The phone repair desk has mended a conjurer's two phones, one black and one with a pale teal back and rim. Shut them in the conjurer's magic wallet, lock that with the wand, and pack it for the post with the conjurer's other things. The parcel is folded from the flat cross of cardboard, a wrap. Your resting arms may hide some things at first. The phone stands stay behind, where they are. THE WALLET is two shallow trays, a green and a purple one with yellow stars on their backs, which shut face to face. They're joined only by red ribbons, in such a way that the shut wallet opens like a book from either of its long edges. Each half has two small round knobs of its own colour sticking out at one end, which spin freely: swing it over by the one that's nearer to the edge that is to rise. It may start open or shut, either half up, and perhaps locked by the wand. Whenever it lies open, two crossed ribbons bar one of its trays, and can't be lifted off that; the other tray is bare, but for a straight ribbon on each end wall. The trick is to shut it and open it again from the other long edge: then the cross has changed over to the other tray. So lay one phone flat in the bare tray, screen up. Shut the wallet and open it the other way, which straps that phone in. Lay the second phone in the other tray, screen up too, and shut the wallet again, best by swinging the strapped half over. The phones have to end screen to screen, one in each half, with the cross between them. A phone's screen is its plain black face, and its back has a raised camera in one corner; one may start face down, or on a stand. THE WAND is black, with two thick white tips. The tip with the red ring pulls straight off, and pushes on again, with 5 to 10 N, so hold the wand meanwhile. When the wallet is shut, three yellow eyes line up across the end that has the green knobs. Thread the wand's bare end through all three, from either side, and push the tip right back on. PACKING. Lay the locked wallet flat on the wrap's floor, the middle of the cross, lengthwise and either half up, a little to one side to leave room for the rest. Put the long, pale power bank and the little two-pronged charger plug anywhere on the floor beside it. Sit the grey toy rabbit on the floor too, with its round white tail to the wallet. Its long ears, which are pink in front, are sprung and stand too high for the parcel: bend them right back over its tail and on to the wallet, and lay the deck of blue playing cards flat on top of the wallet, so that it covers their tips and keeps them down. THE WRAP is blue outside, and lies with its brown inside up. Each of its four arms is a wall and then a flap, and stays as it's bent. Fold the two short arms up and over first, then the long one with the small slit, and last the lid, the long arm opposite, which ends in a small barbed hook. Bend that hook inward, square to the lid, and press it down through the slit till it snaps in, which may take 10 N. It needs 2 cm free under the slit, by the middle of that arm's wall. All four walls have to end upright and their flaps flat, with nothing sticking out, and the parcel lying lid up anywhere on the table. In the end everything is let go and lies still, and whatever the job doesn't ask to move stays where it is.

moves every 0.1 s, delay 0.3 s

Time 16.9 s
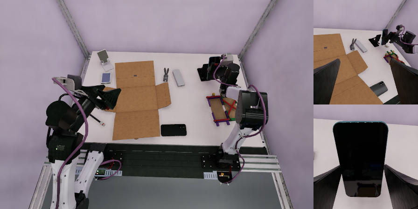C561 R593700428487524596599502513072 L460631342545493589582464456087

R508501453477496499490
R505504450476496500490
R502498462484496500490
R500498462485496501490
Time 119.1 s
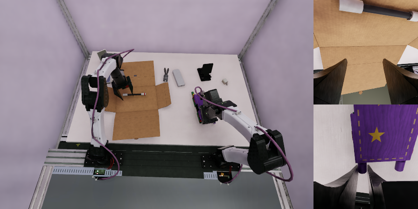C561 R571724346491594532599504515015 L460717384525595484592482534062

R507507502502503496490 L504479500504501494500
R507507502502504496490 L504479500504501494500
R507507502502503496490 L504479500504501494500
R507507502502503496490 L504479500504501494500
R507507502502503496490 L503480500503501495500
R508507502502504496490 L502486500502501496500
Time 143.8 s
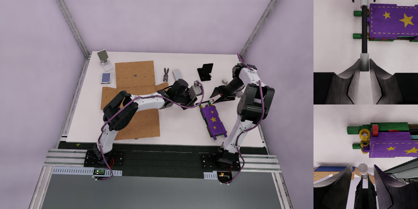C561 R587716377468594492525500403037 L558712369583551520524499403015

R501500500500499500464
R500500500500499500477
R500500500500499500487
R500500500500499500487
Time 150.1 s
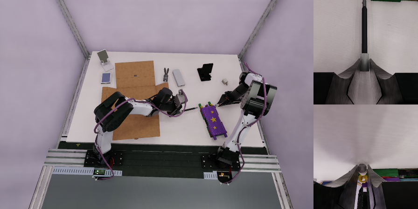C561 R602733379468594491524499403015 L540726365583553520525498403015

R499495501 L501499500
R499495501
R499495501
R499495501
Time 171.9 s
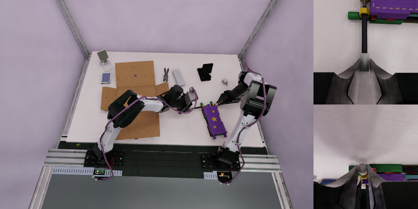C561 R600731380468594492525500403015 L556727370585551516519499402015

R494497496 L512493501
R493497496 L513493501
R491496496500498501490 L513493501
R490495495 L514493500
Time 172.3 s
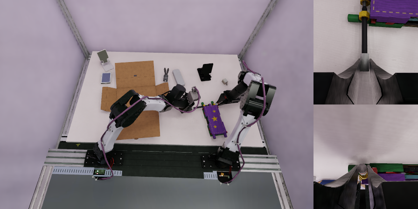C561 R600731379468594492525500403015 L558727371585551516519499402015

R489495495500498503490 L511493500
R489495495500498503490 L510493499
R489495495500498503490 L508493499
R489495495500498503490 L507493499
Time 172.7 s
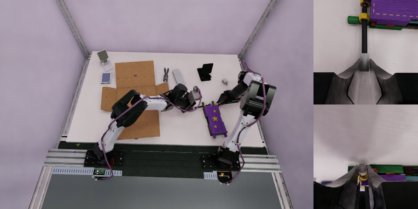C561 R601732380470595492525500403015 L560727372584551516519499402015

R489495495500498503490 L507493499
R489495495500498503490 L507493499
R490495495500498503490 L507493499
R490495495499498503490 L506493499
R493495496 L504494500
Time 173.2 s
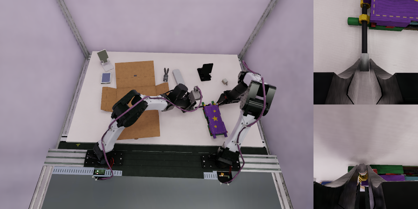C561 R601732380470595492525500403015 L561727372584552516519499402015

R499495498 L501494502
R503496499 L500494503
R504496499 L500494503
R504496499 L500494503
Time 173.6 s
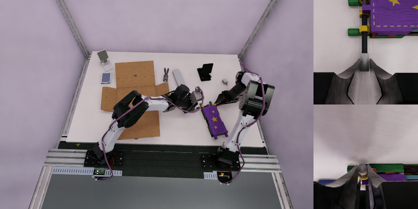C561 R597732379468594491528500404015 L562727371584551516520499402015

R503496499 L500494503
R503496499 L500494503
R504496499 L500494503
R504496499 L500494502
R503496499 L501494501
R504496499 L501495501
R504496499 L501495501
R504496499 L500494502
R503496499 L500494502
R503496499 L501495502
R503496499 L501495501
R503496499 L501494501
R504496499 L501495501
R503496499 L501494501
R503496500 L501494502
R503495501501501500490 L500494502
R504495501 L500494502
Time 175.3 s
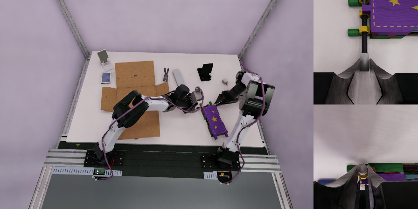C561 R597731378468594490527499404015 L562727371584551516520498402015

R504494501502501499490 L501495501
R504494501 L501494501
R504495502 L501495501
R504497502 L500495502
R504499502 L500494502
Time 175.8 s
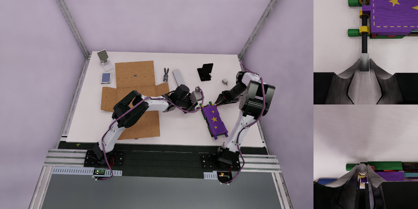C561 R597731378468594490527499404015 L562727371584551516520498402015

R504499502 L500495501
R504499502 L501494501
R504499502 L501495501
R504499502 L501494501
R504499502 L501495501
R504500502 L501495501
R504501502 L500495502
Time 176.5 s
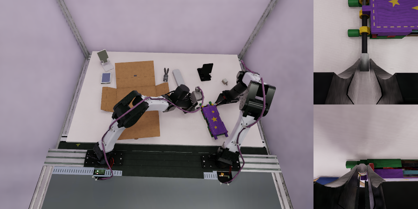C561 R597729378467594491527500404015 L562727371584551516520499402015

R504501503 L500495502
R503501502 L500495502
R503501502 L501495501
R503501502 L501495501
R503501502 L501495501
R503501502 L501495501
R503501502 L501495501
R503501502 L501495500
R503501502 L501495500
R503501502 L501495500
R503501502 L501495500
R502501502 L501495500
R502501503 L501495500
R501501503 L501496500
R501501503 L501496500
R501501502 L500496500
R501501502 L500496500
R501501503 L501496500
R501501503 L500496501
R500501503 L500497501
R499502503 L501498501
R499502503 L501498501
R498503503 L501499501
R498504503 L501501501
R497504504500499500490 L501502502
R498505503 L500503502
R498505503 L500504502
R498505503 L500505502
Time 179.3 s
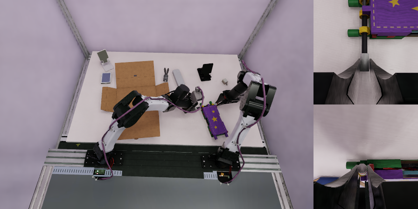C561 R598729378468594492527501404015 L563726371585551516520499402015

R498505503 L500505501
R498505503 L499505501
R498505503 L499505501
R498505503 L499506501
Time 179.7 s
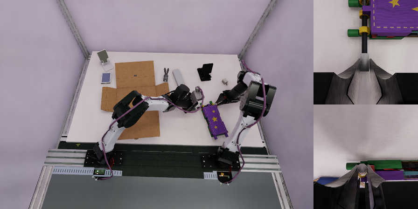C561 R598729378468594492527501404015 L563726371585550517520499402015

R499505502 L499506501
R499506501 L499505501
R499506501 L499506501
R498506500 L499506501
R498506500 L499506501
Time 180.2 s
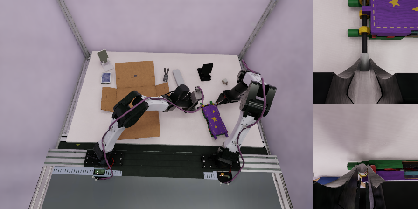C561 R598729379468594493527501404015 L563726371585550517520499402015

R498506500 L499506501
R498506499 L499506501
R498506499 L499505501
R498506499 L499504501
R498506499 L499502500
R498506499
R498506499
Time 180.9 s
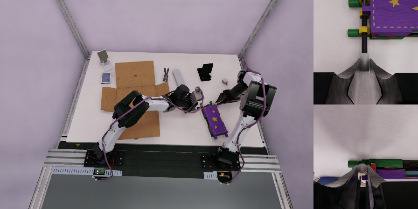C561 R598729379468595493527502404015 L563727371585550517519499402015

R498505499
R498503500
R499501500
hold
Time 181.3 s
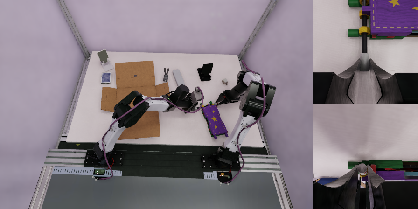C561 R598730379468594492527501404015 L563727371585550516519499402015

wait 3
L500501499
L500501499499500501490
R500499499 L501501499
L501501499499499502490
L502501499
L503500500
L504500500
R499498499 L505499500
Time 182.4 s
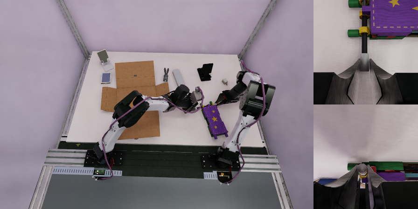C561 R598731379468594492527500404015 L563727371585550516519499402015

R499498499 L506499500
R498498499 L507498500
R498498499 L508498501500498501490
R498498498 L508497501
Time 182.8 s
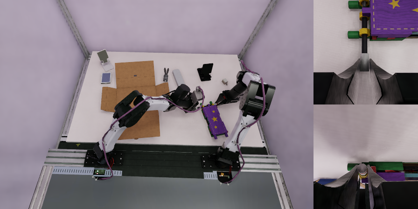C561 R598731379468595491527500404015 L564727372585550515519499402015

R497498498 L509496502501498500490
R496497498500500502490 L510495502
R495497498 L511495503
R494497498499500503490 L512494503502498499490
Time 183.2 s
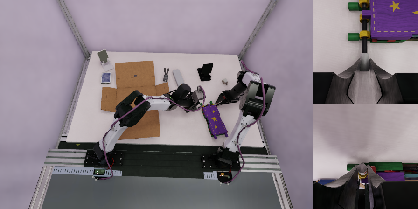C561 R598731379469595491527500404015 L565727372585551515518498402015

R494497498499500503490 L513493503502498498490
R494497498499500503490 L512493503503498498490
R494497498 L511493502503498498490
R494498498499500503490 L510493502502497498490
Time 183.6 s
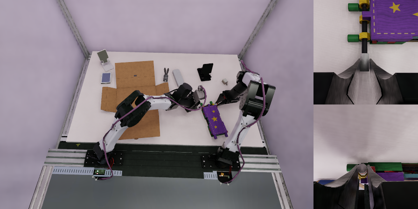C561 R599731379469595491527500404015 L566727372585551514518498402015

R493498498499500503490 L510493501502497498490
R493498498499500503490 L510493501502498498490
R493498497499500503490 L509493501503498498490
R493498497499500503490 L509493501503498498490
R493498497499500503490 L509493501503498498490
R493498497499500503490 L509493501502497498490
R493498497499500503490 L509493501502497498490
R495498497499500503490 L510492501503498498490
R497498497499501504490 L511491502503498497490
R499498497499501504490 L515489502503499496490
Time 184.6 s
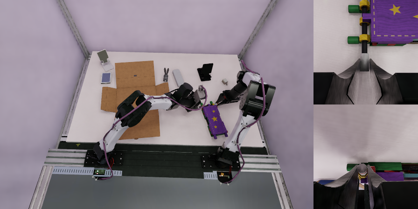C561 R599731379470595491527500404015 L567727373585551514518498402015

R500497498499500504490 L517486502503500495490
R501498498498500504490 L520483503504500494490
R500498498498499504490 L521481502504501494490
R498499496497499504490 L522478501504501493490
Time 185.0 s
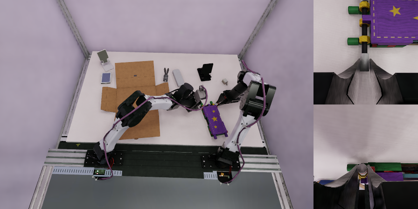C561 R600731379470595492526500404015 L568727373585551515518498402015

R497498494496499505490 L523474500505502492490
R487496491494499508490 L524470500506502490490
R479494488492498511490 L526466499507503489490
R469492483490498514490 L528460498508503487490
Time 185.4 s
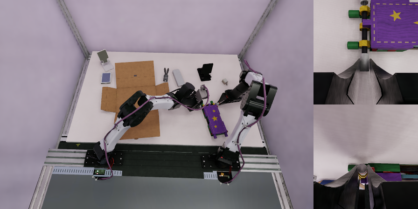C561 R602730380470595493526501403015 L571727374585550515517499402015

R461489480489498517490 L531455498509504485490
R460488479489499517490 L531455498509504485490
R458487478488499519490 L531453498509504484490
R453485476487499521490 L533449498510504483490
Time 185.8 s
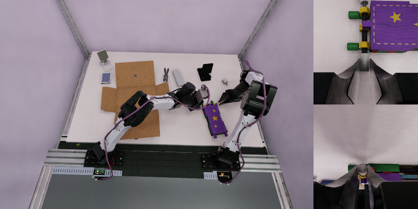C561 R603730381470595492527501404015 L571727374585550514517499402015

R450483475486499523490 L534447497510504482490
R450483475486499523490 L534447497510504482490
R449481475485499525490 L535445497511504482490
R449479474484499528490 L535444497511505481490
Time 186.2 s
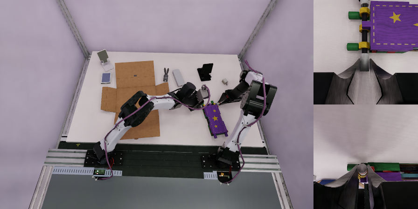C561 R602730380469595491527500404015 L572727374586550514517499401015

R449479474484499528490 L535444497511505481490
R448479474485499527490 L536444497511505481490
R447480473487500523490 L535444497511504481490
R445481472488500518490 L535444497511504481490
R445481471488501517490 L535444497511504481490
R445482471488501515490 L536444497511505481490
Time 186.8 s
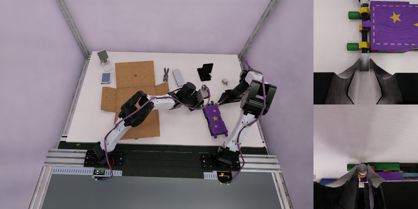C561 R602731380467594490527499404015 L572727374585550514517499401015

R447481472487499518490 L536444497511505481490
R450480473486498521490 L536444497511505481490
R452480474486496522490 L536444497511505481490
R452479474486496523490 L535444497511505481490
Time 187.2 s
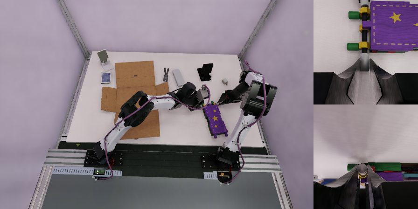C561 R602731380468594492524500403015 L572727374585550514517499401015

R452480474486496523490 L535444497511505481490
R452480474487497523490 L535444497511505481490
R452480474487497523490 L535444497511505481490
R452480474487497523490 L535444497511504481490
